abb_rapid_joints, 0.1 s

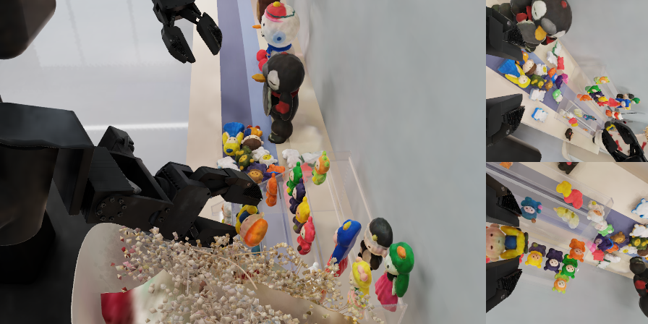R joints 16 -72 41 -136 51 27 15, 324 -171 165, 63 42 -65, 53 39 76, 46. L joints 8 100 -67 -115 40 -38 3, 223 274 186, 51 -65 -56, -79 -62 0, 48. Camera 336 -638 681, -2 75 -66, 100 3 0
T_ROB_R: MoveAbsJ [15.8,-71.6,40.9,-135.8,51.1,27.1,15.2], vmax, fine, tool0;
T_ROB_R: g_MoveTo 45.7;
T_ROB_L: MoveAbsJ [7.7,99.8,-66.7,-114.7,40.4,-38.5,3.0], vmax, fine, tool0;
T_ROB_L: g_MoveTo 48.1;

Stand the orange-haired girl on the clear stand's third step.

T_ROB_R: MoveAbsJ [17.0,-72.3,41.6,-135.3,61.5,30.7,19.9], vmax, fine, tool0;
T_ROB_R: g_MoveTo 38.7;
T_ROB_L: g_MoveTo 49.1;
